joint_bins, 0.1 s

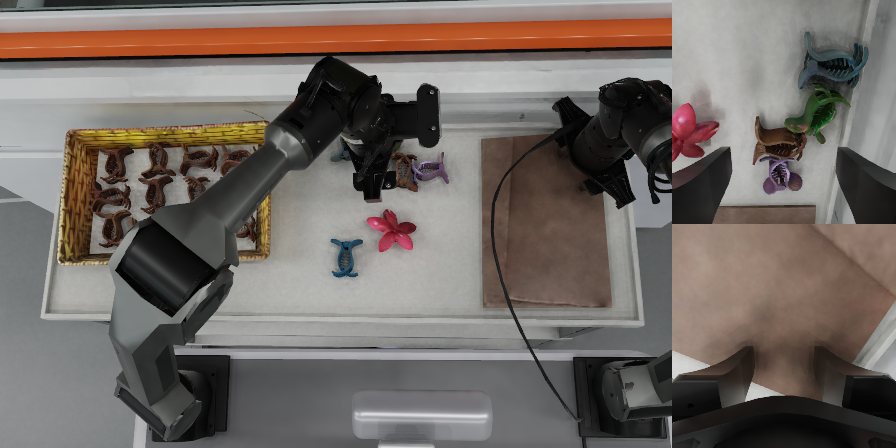R joints 5 103 -57 2 48 67, 311 -270 -59, 4 2 -100, 90 44 5, 51. L joints -38 115 -93 -7 65 54, 320 8 7, 5 -17 -98, 100 -1 6, 76. Camera 3 0 846, 25 8 -96, -2 -100 -9

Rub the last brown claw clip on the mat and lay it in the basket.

128 128 128 128 128 128 148 128 135 126 127 128 130 225
